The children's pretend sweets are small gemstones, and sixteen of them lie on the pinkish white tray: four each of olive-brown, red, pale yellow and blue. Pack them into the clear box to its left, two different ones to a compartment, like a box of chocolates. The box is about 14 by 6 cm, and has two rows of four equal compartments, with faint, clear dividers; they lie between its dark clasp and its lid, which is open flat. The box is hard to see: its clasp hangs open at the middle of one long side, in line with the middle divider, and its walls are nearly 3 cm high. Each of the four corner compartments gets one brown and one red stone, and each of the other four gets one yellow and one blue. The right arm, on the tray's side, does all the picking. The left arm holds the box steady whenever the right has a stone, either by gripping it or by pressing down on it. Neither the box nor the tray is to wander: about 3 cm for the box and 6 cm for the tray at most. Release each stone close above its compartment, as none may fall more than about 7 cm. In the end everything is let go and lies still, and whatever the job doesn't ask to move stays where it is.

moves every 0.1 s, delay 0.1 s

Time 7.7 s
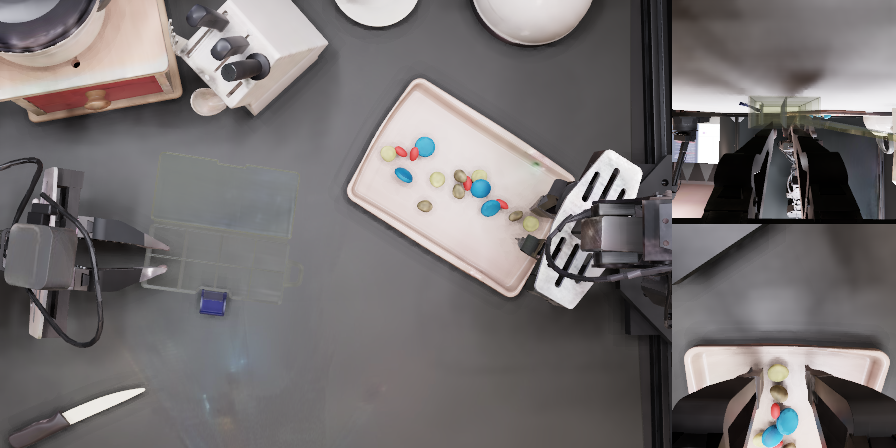C583 R573677253500600500549500587030 L479670245590542492509501600014

R504505500500501498470 L488512501500500506486
R504505500500501498470 L488513501500500506486
R506505502500501497483 L488512503500499505500
R507505502500501496488 L488513501500499505500
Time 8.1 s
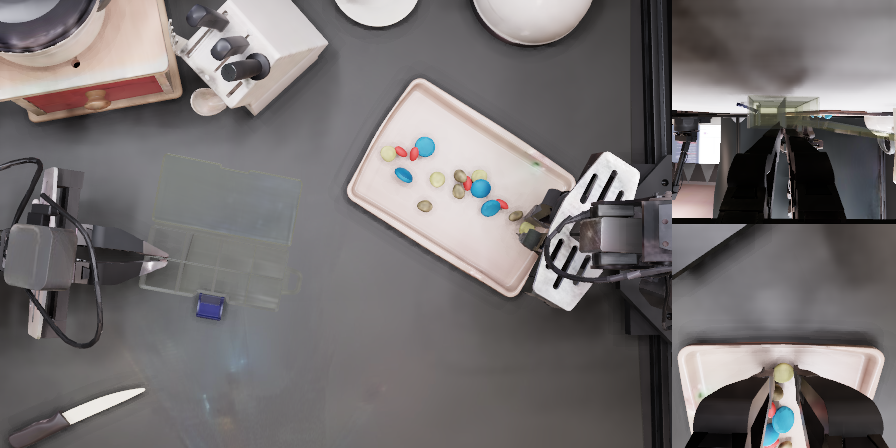C583 R573677253499600499549501587013 L479670245590542491509501600001

R507505502501501496488 L489512502500499505500
R506505502501501497488 L488512502500499506500
R507505502501500497490 L489512502500499506500
R507505502500500496490 L488513502500499506500
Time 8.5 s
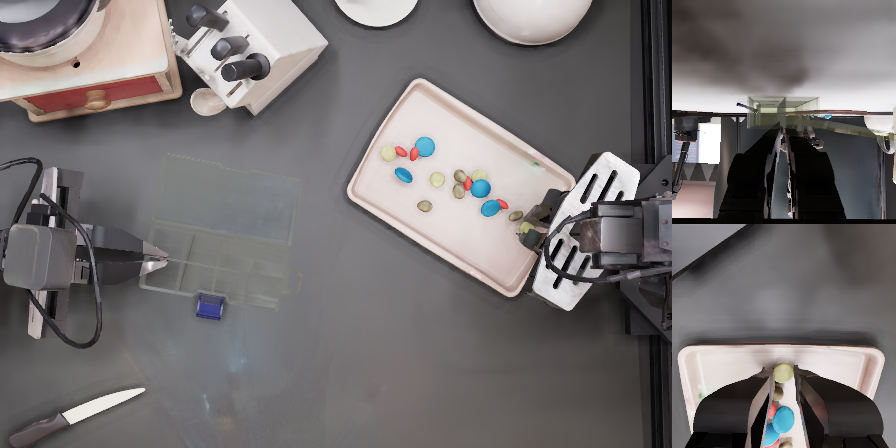C583 R573677253499600499549501587013 L479670245590542492509500600001

R506505502500500497490 L489513502500499505500
R506505502501501497490 L489513502500499505500
R508506502501501496490 L488513502500499506500
R507505502500501496490 L489512502500499506500
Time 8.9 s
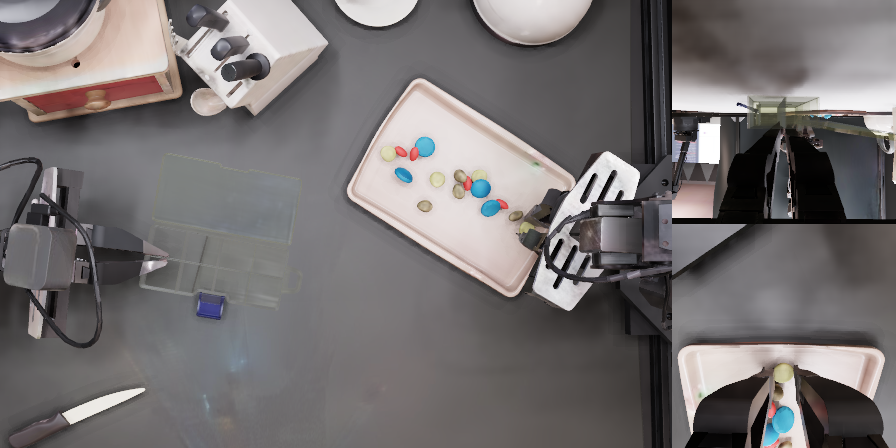C583 R573677253499600499549501587013 L479670245590542492509500600001

R507505502500500496490 L488512502500499506500
R507505502501501497490 L489512502500499505500
R507505502501501496490 L488513501500500506500
R507505502501500496490 L488513502500499506500
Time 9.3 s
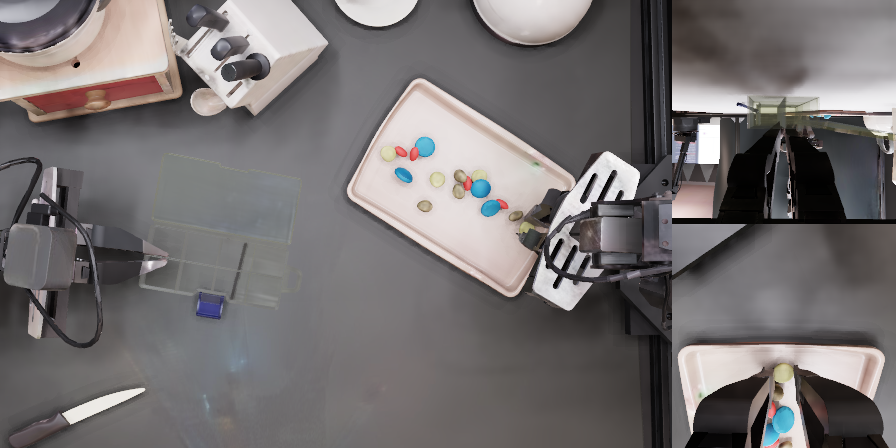C583 R573677253499600499549501587013 L479670245590542492509500600001

R507505502500500496490 L489512501500499505500
R507505502500500496490 L489512502500499505500
R507505502501500497490 L489512501500500505500
R507505502501501497490 L488513501500500506500
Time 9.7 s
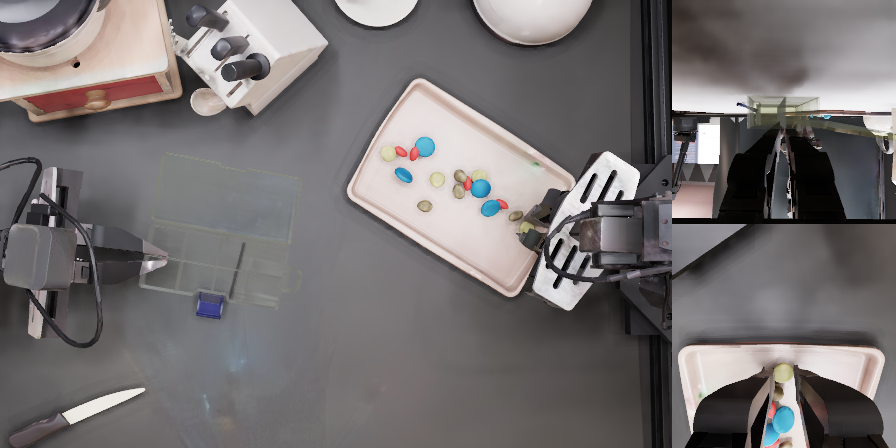C583 R573677253499600499549501587013 L479670245590542492509500600001

R507505502501500496490 L489511501500500505500
R507505502500501496490 L489512501500500506500
R507505502500500497490 L489512501500500505500
R508506502500500496490 L488513501500500505500
R507505502501501496490 L489512501500499505500
R507505502501501496490 L489512502500499506500
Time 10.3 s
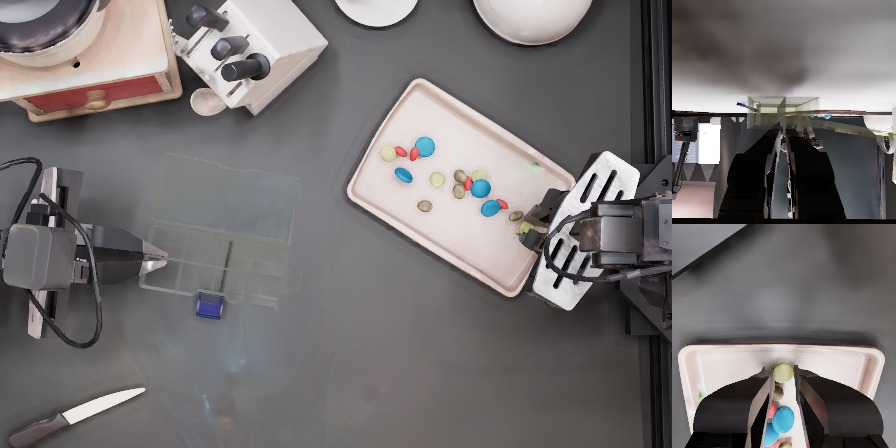C583 R573677253499600499549501587013 L479670245590542492509500600001

R507505502500501497490 L489512502500499506500
R507496502501501496490 L489512502500499506500
R506487502500501496490 L490511501499499506500
R497475499500500497490 L491510501500500506500
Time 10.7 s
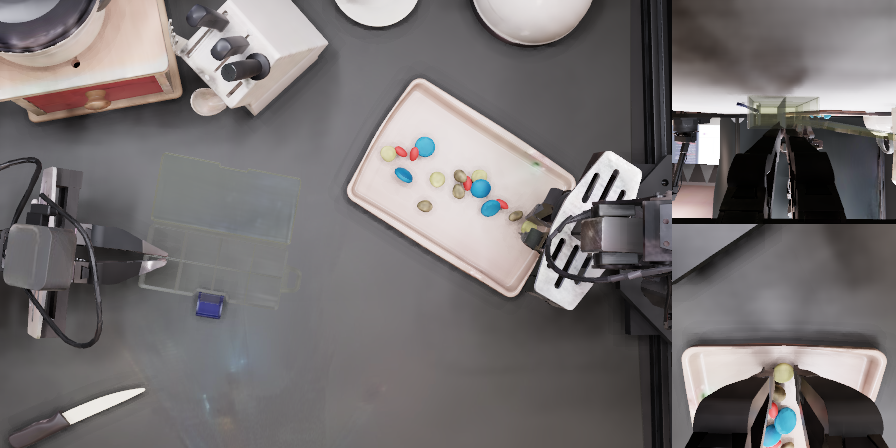C583 R574676253501600500549500587013 L478670245590543492509500600001

R484465497 L492509502500499505500
R462466492502504501490 L491510502500499505500
R446471488504507503490 L492509501499499504500
R434482484506509505490 L491510501499500504500
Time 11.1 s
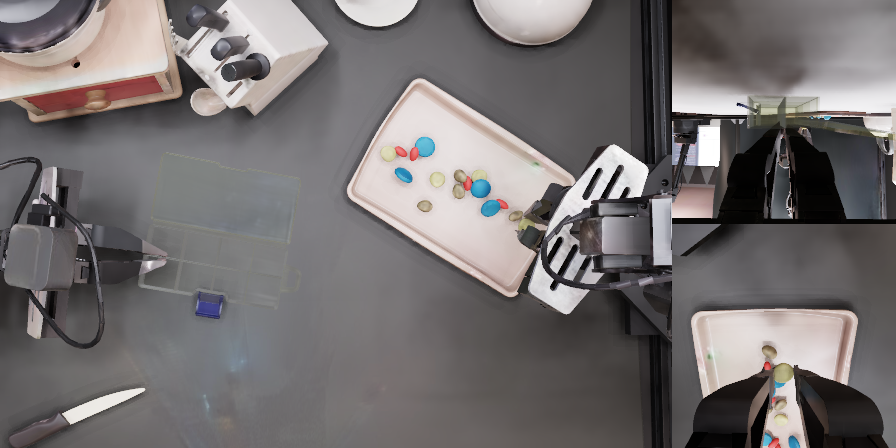C583 R566666252500600501553499585013 L478671245590543492509500600001

R429491483507511506490 L492509501499499504500
R427496482508512507490 L492509501500500504500
R425497482508512508490 L491510501499499505500
R425497482509513509490 L491510501499499505500
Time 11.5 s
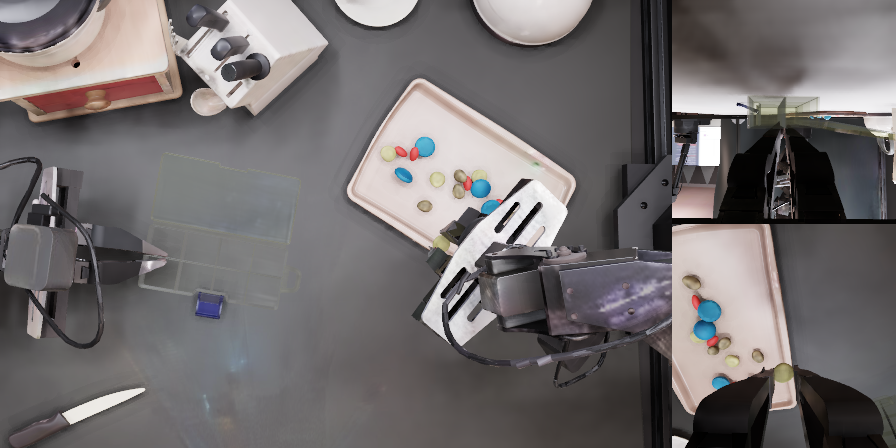C583 R542663248494599511565496576013 L478671245590543492509500600001

R425497482509513509490 L491510501499499505500
R426496482509513509490 L492510502499499504500
R426495482509513509490 L492509502499499504500
R436500484509513508490 L492509501499499504500
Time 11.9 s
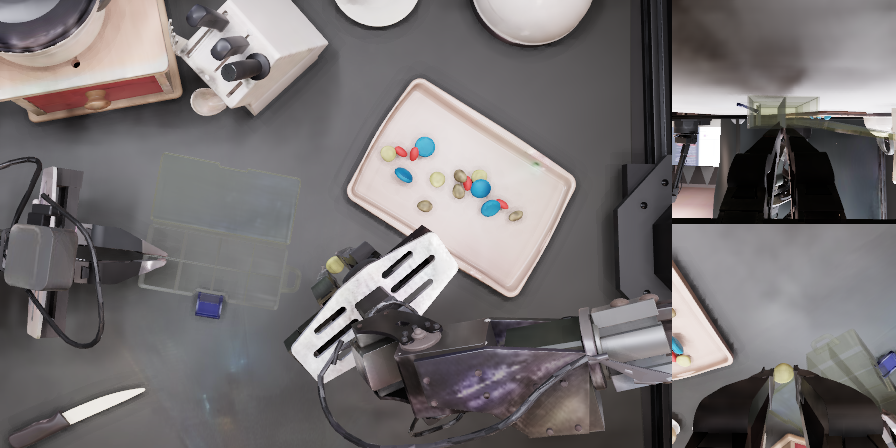C583 R515663243487597523578496562013 L478671245590543492509500600001

R445503485508512508490 L492509501499499504500
R460504489507510508490 L492509501500499504500
R470505490507509507490 L492509501500499504500
R479502491504505505490 L491509501499499504500
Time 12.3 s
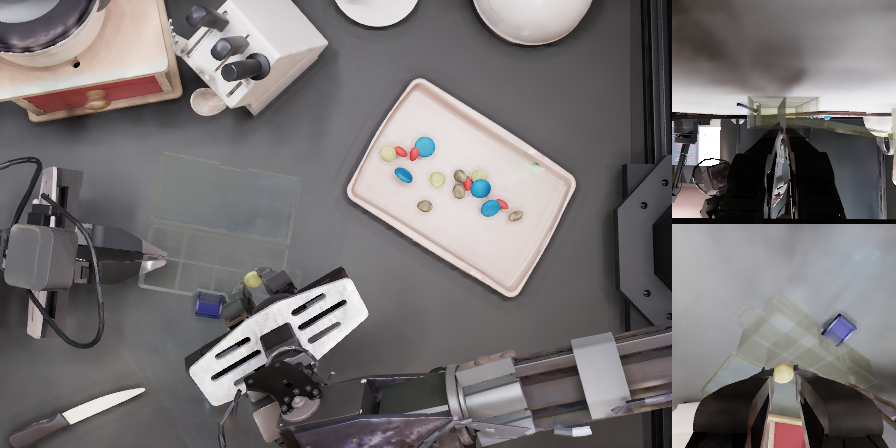C583 R498666240484593534587497549013 L478671245590543492509500600001

R485500492502502503490 L491510501499500505500
R491497495 L491510501499499505500
R494494495 L491510501500500504500
R496493495 L491510501500500504500
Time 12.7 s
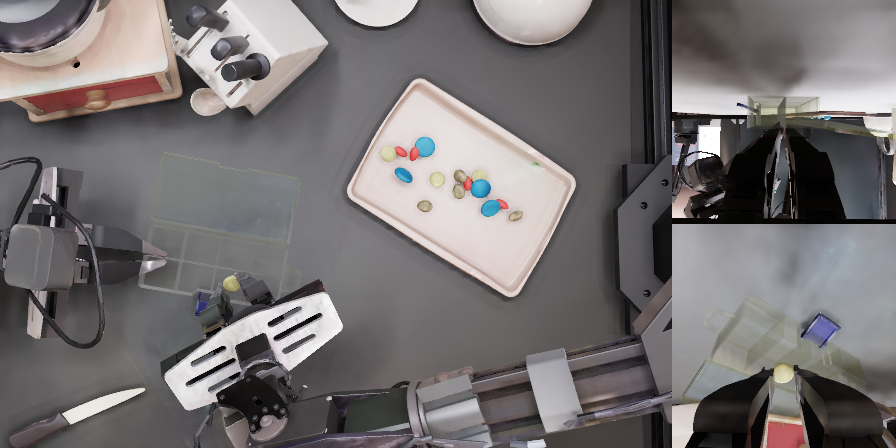C583 R494669239484591538589497546013 L478671245590543492509500600001

R497492495 L492509501499499504500
R498492495 L492509501499499504500
R498493495 L491510501499499505500
R497493495 L492509502500499504500
R497493495 L491510501500499504500
R498493495 L491510501499499504500
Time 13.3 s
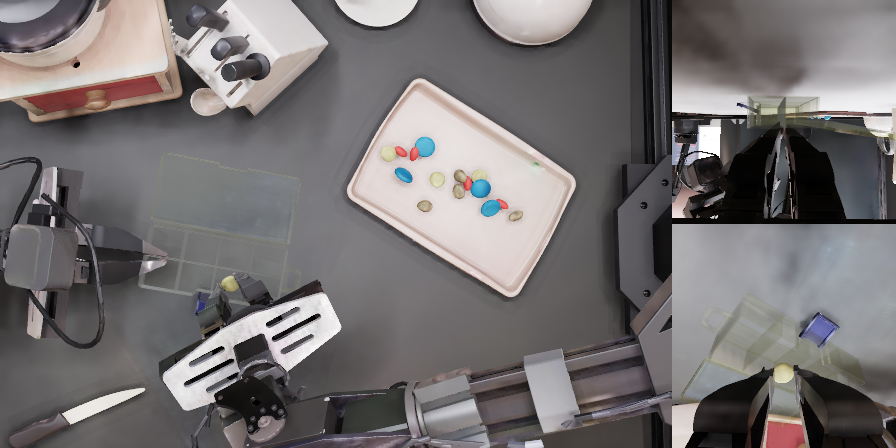C583 R494669239484591538589497546013 L478671245590543492509500600001

R498493495 L491509501499499504500
R497492495 L491509501499500504500
R498493496 L491509502500499505500
R498493496 L491509500500500505500
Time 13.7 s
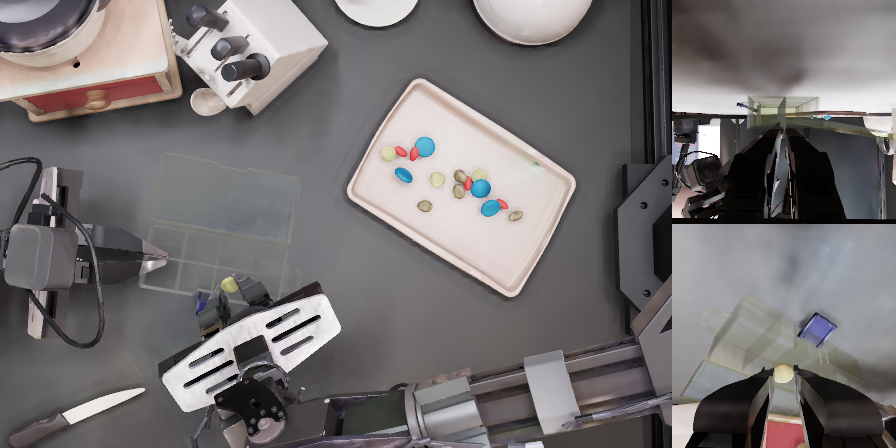C583 R494668239483591538589497546013 L479670245590543492509500600001

R499494497 L491510501499499505500
R498494497 L492510502499499504500
R498494497 L491510501499499504500
R498494497 L492509501499499504500
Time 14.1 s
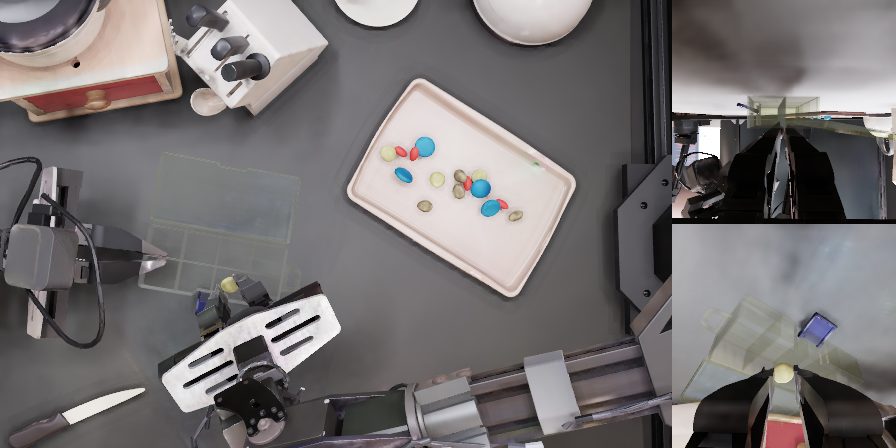C583 R494668239483591538589497546013 L478671245590544492509500600001

R499495497 L492509501500499504500
R498494497 L492509501500499504500
R499495497 L492509501499499504500
R499495497 L492509502499499504500
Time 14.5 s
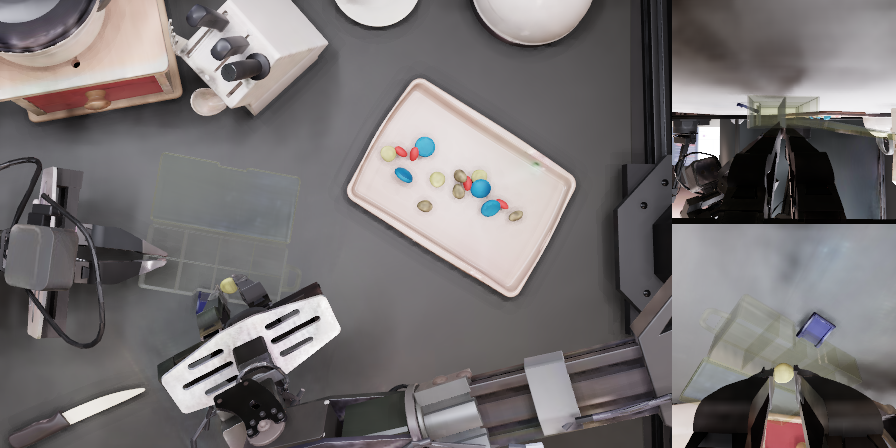C583 R494668239483591538589497546013 L478670245590543492509500600001

R499494498 L492509501500500504500
R499495498 L491510501499500504500
R499495498 L491510501499499504500
R499495498 L492508500499500504500
R499495498 L491509501499499504500
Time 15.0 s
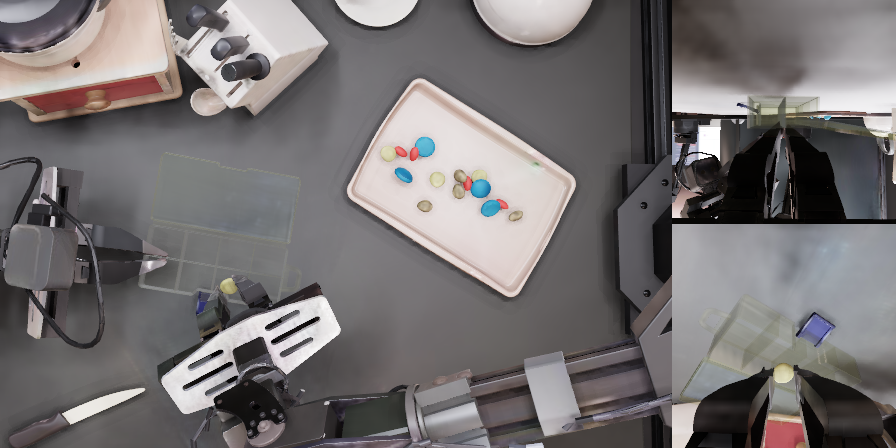C583 R494668239483591538589498546013 L478670245590543492509500600001

R499495499 L491510502500499505500
R499495498500500501515 L491510501500499505500
R499496498500500501515 L491510501499499505500
R499495497500500502512 L491510501499499504500
R499496499 L492510501499500504500
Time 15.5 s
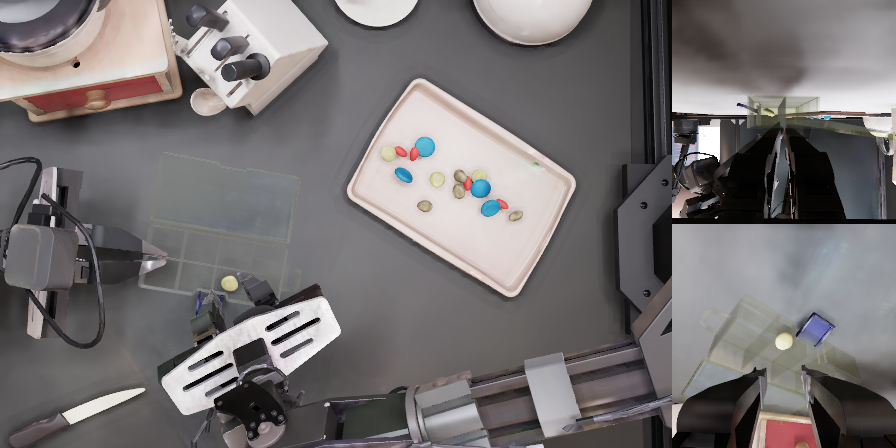C583 R494668238483591538589498546026 L478670245590544492509500600001

R499496499 L492509501499499504500
R499496499 L492509501500500504500
R500496499 L491510501500499505500
R510493503499498500500 L492510501499499504500
R521490508498498499500 L492509501499499504500
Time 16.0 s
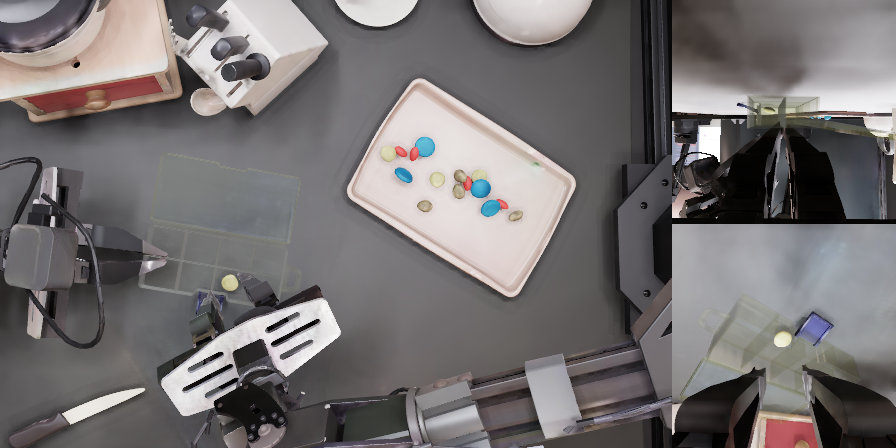C583 R494668238483591538589498546026 L478670245590543492509500600001

R538487513495493497500 L491510501499499504500
R549488519494490495500 L491509502500499504500
R560494525492487493500 L492509501500499504500
R567500529491486492500 L491509502499499505500
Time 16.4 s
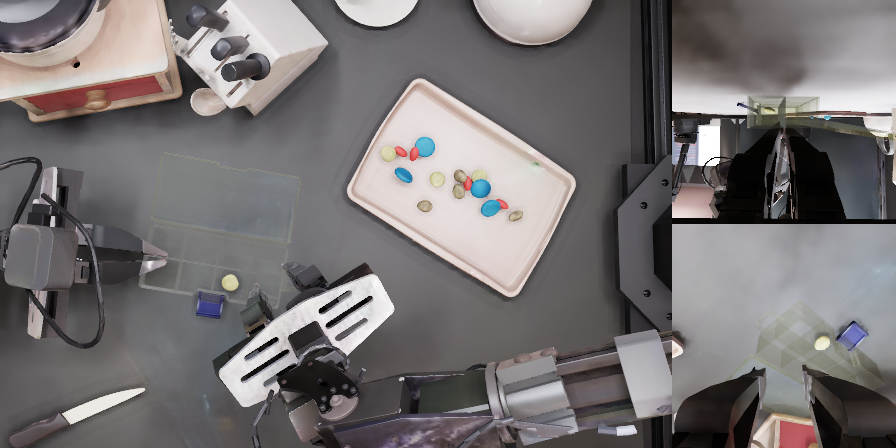C583 R507664241483593531583497556026 L479670245590543492509500600001

R572505529490485491500 L491510501499500505500
R573508528489485490500 L491510501500500504500
R567512525489485490500 L492510501500499504500
R561515522489486489500 L492509501499499504500
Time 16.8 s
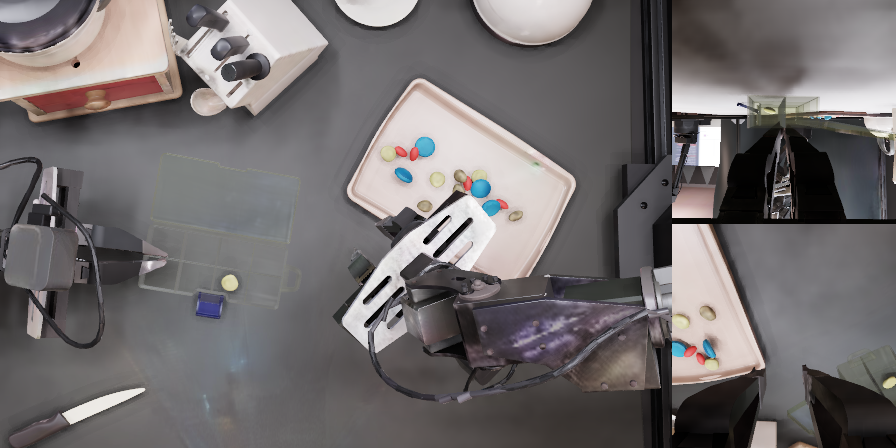C583 R530665250488598517568496573026 L478670245590543492509500600001

R547515517490487490500 L492508501499499504500
R538515512490488490500 L492509501499499504500
R527513507492490491500 L491510501500499504500
R522511506494493492500 L491510502500499504500
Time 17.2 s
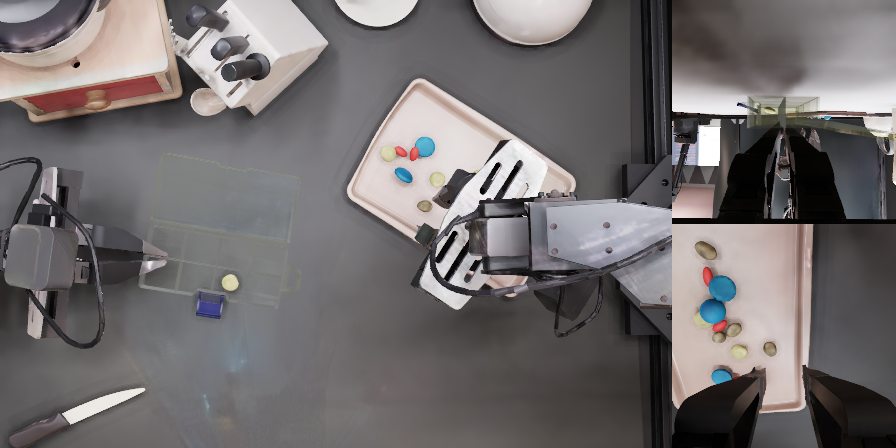C583 R545668256495600504553499585026 L479670245590543492509500600001

R515509503496497495500 L492509501500500504500
R510507502498500496500 L491509501499500504500
R507506501499501497500 L491509501500500504500
R506505501 L491510501500499505500
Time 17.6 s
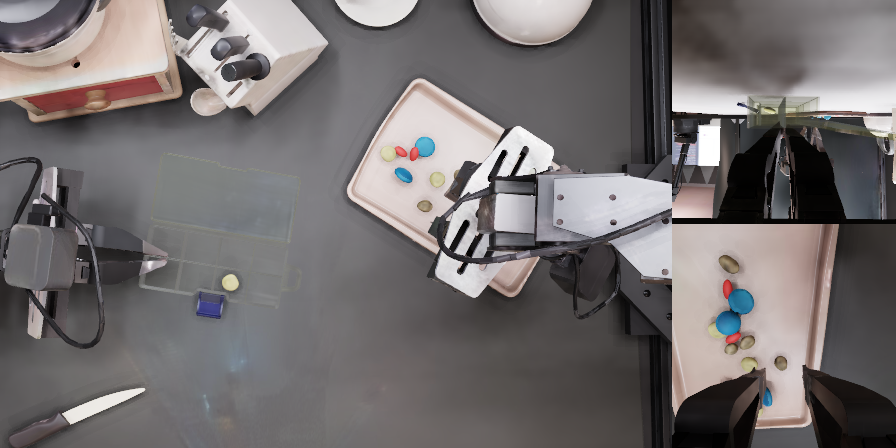C583 R548669257499600501549500587026 L479670245590543492509500600001

R506506501 L491510501499499505500
R506506501 L491510502499499505500
R506506501 L491510501500499505500
R506506501 L491510501500500505500
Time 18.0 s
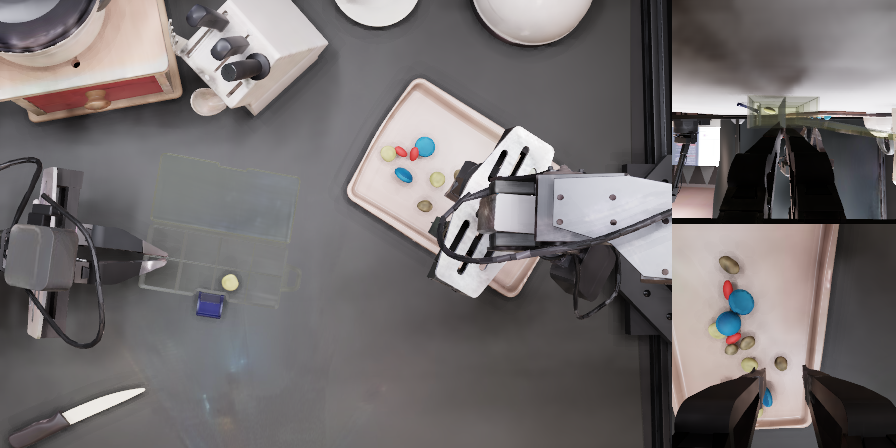C583 R548669257499600500549500587026 L478670245590543492509500600001

R505505501 L492509501499499504500
R504504501 L491510501499499504500
R504504500 L492509501499500504500
R504504500 L492508502500499504500
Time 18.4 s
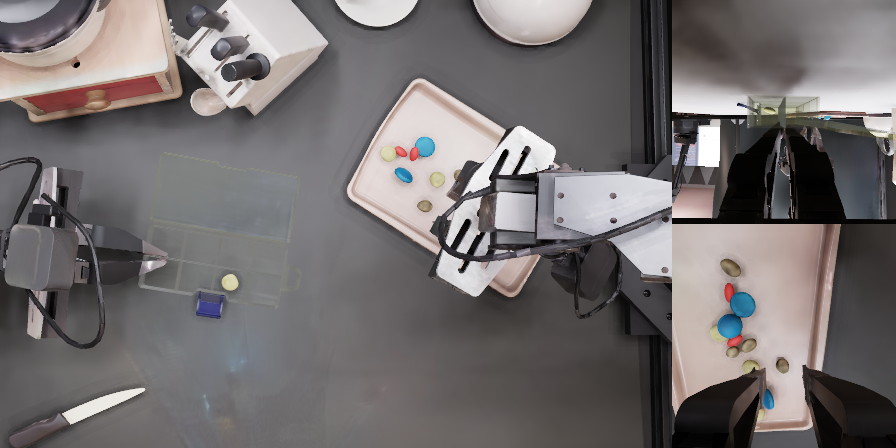C583 R548669257499600500549500587026 L478670245590543492509500600001

R503504500 L492509501500500504500
R503504500 L491510501499499504500
R503504500 L492510502499499504500
R502503500 L491510501499499504500
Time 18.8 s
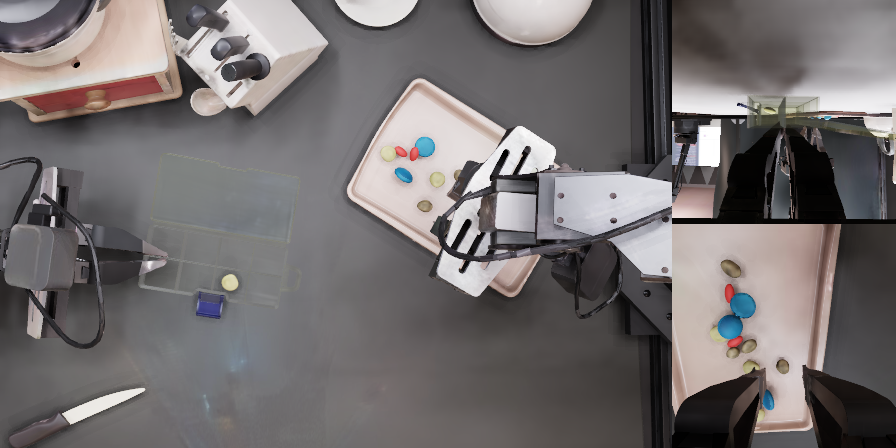C583 R548669257499600500549500587026 L478670245590543492509500600001

R502503500 L492509501500499504500
R503504500 L492509501500499504500
R503504501 L492509502499499504500
R502503501 L491509501500500504500
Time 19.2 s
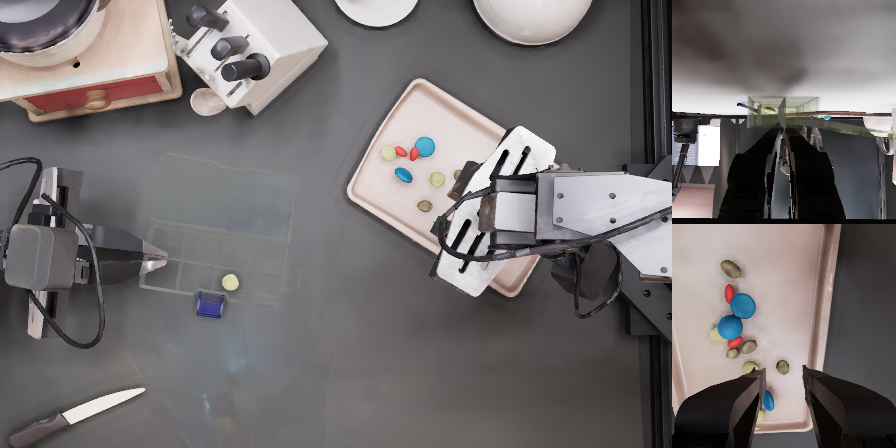C583 R548669257500600500549500587026 L479670245590543492509500600001

R502503500 L491509501500500504500
R503503500 L491509501500500504500
R503503500 L491510501499500505500
R502503500 L491510501499499505500
R502503500 L491510501499499505500
R502502500 L491510501500499504500
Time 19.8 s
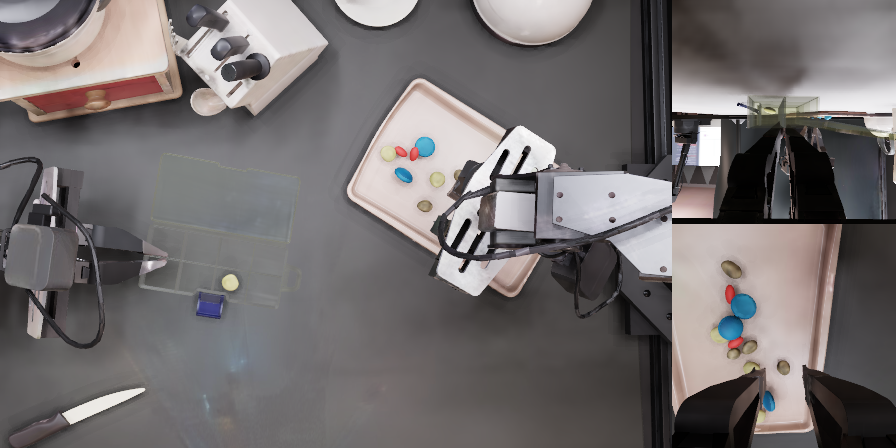C583 R549669257500600500549500587026 L479670245590543492509500600001

R502504506 L491510501500499504500
R502506511 L492509501500499504500
R501509519 L491510501499499505500
R500511524 L491509501499499504500
